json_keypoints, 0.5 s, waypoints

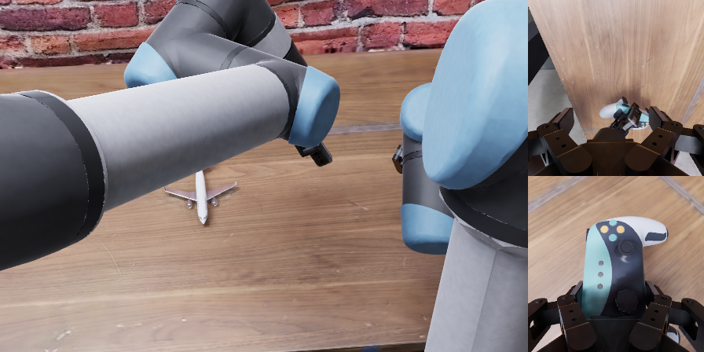R 502 -267 101, 38 -31 -87, -63 -78 0, 64. L 475 -64 249, -4 -49 -87, 100 -7 0, 85. Camera -193 76 845, 71 -7 -70, -9 -100 0
{"right": {"points": [456.4, -229.9, 205.2, 528.5, -234.3, 100.7, 476.1, -299.5, 100.7]}, "left": {"points": [478.8, -4.7, 353.3, 526.9, -67.3, 248.8, 422.2, -60.5, 249.2]}}

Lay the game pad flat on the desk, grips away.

{"right": {"points": [436.1, -227.6, 216.4, 498.4, -214.6, 112.3, 491.8, -257.8, 112.1]}, "left": {"points": [478.7, -4.3, 353.8, 526.7, -67.2, 249.4, 422.0, -59.9, 249.6]}}
